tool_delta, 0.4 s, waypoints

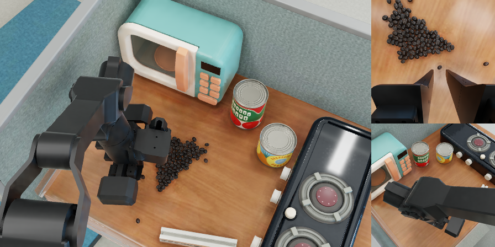R -89 827 392, 20 98 -2, -13 0 -99, 20. Camera 853, 0 86 51, 100 0 0

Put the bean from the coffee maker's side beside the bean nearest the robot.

R506501511500500500501
